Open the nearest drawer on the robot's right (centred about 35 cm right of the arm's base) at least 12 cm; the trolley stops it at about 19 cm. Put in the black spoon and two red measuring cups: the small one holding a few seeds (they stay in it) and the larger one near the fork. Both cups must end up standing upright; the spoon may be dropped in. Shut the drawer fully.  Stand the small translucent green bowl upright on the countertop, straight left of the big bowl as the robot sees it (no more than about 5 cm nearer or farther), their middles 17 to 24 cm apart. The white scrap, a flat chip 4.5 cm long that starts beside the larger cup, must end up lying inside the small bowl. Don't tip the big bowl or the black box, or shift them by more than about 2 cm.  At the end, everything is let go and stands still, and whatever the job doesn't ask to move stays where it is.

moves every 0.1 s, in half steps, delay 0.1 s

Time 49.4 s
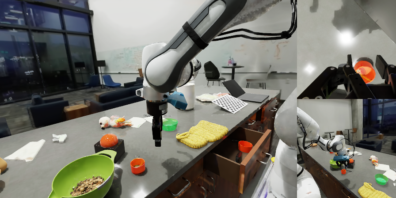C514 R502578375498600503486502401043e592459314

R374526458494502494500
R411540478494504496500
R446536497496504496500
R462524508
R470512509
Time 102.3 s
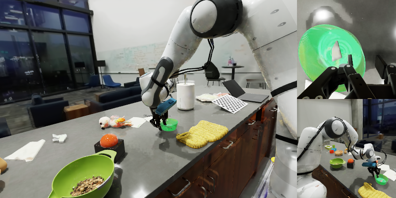C514 R516602458523595519427530438041e555475362

R500498498498500500460
R500498498498500500460
R500500498498500500461
R502500496498500500471
R502500496498500500481
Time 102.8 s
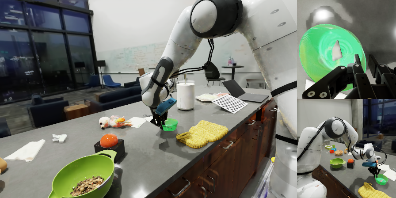C514 R516602458523595519427530439014e555475362

R502500496498500500491
R502500496498500500495
R502500496498500500495
R502500496498500500495
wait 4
R500474498
R500450498
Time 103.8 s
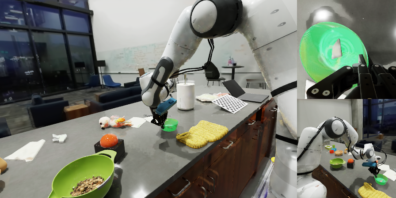C514 R516602458524595519427530439005e556474362

R498418498
R496396498
R498402498
R498420498
R500452498
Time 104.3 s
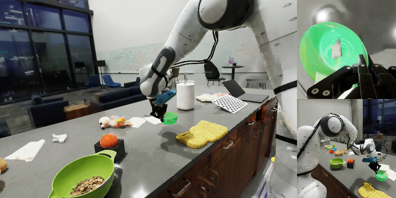C514 R516589458523596517426529439005e560471359

R500478498
R500492500
hold
hold
hold
R485488475502490498495
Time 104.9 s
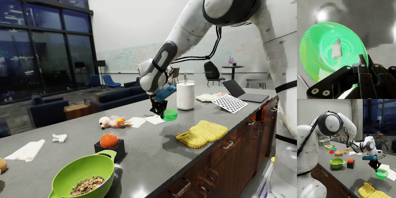C514 R516584458523596517426528439005e562469357

R469480445502486500495
R445466400500480502495
R431456365500476502495
R422448342500474502495
R422448330500474504495
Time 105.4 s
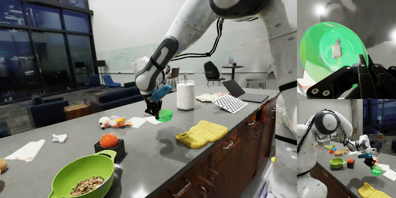C514 R506581446521596520435529430005e564466352

R422452330500474504495
R424456333500474504495
R422462340500474502495
R420468344500474502495
R415474348502474502495
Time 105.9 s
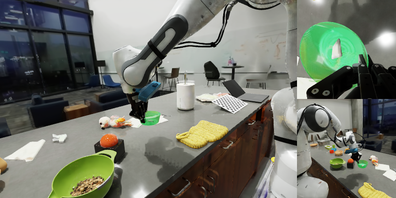C514 R488572414516596523451528417005e571461342

R411478350502474502495
R407482352500474502495
R403482356500474502495
R395482361500474502495
R387488361500474502495
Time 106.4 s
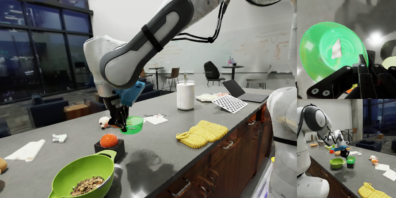C514 R470568384509596526471527408005e570461336

R379496362498474500495
R373504362498476500495
R369508364498474500495
R365508364498474500495
R363508364500474500495
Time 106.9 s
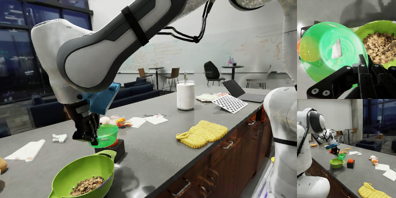C514 R450565356502596527491527404005e562464332

R363506364500472498495
R361508364502470498495
R359508365502468498495
R362520368502468498495
R364532370502468498495
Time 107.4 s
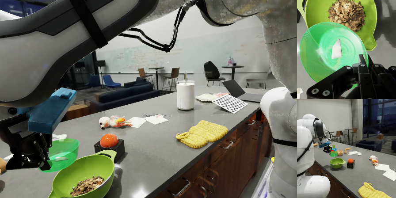C514 R430563331497596527508527404005e548471328

R376562386502470498495
R387588399502472498495
R417616432502478498495
R442632461502484500495
R461640482500488500495
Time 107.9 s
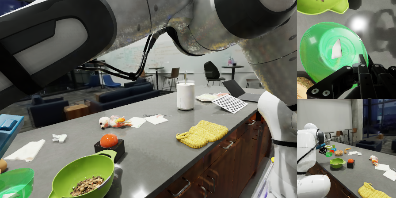C514 R412575308493596528528529408005e531487321

R472638491498488502495
R478620495498492504495
R482602497498494504495
R488578499498496504495
R490562500
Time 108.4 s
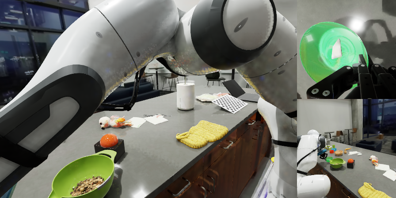C514 R409597307493596528533528410005e524497320

R490540500
R492526502
R494520500
R494520500
R494520500
R494520500
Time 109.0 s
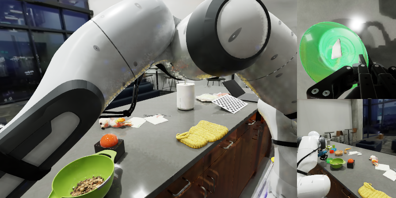C514 R409601307493596527534528410005e523499320

R496520500
R498518500
R502518498
R502518498
R502518498
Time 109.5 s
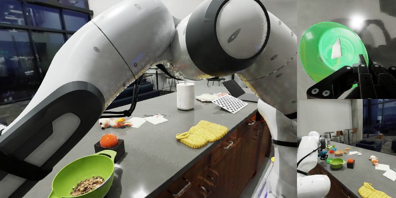C514 R408601307491596527534529410005e523499320

R504518498500502502535
R504518498500502502535
R504518498500502500533
R502506500502502500523
R500500500500500500514
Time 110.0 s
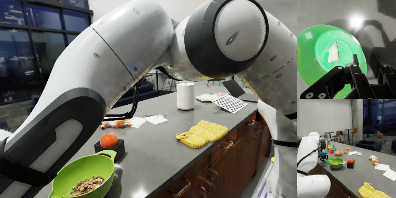C514 R408604307491596527534528410030e523499320

R500500500500500500505
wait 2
R504474490
R507450484
R511416477
R517386473498502498500
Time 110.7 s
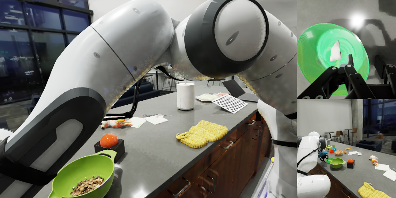C514 R408604307490596527534529411040e523499320

R525374483492504496513
R532376494488506493513
R536386504484508491521
R541396512483506489512
R547388518477506487528
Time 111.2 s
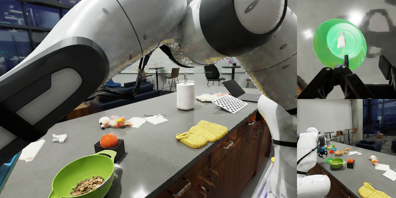C514 R408585305489597523530526408057e528491321

R553376519473506485520
R551386516475504487525
R547400512479502489517
R540434500488500491508
R534462492492496492500
